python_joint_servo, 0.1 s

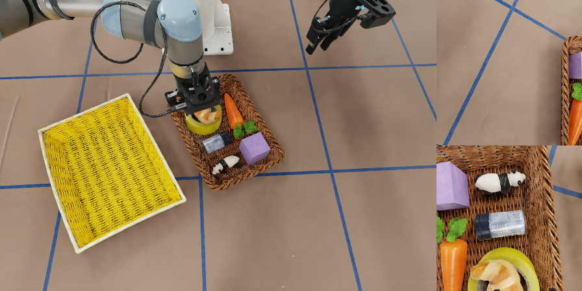R joints 32 -39 91 -100 113 50, 446 -13 143, -2 4 -100, 30 -95 -4, 54. L joints -39 -88 -135 -101 -116 -94, 335 322 238, 10 -21 -97, 42 -87 24, 56. Camera 872 2 803, -42 5 -90, 7 100 3
right.servo_j([0.561, -0.674, 1.580, -1.750, 1.965, 0.865])
right.gripper.move(0.054)
left.servo_j([-0.688, -1.535, -2.362, -1.766, -2.025, -1.641])
left.gripper.move(0.056)

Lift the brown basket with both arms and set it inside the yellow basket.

right.servo_j([0.690, -0.771, 1.473, -1.455, 2.186, 0.744])
right.gripper.move(0.055)
left.gripper.move(0.055)
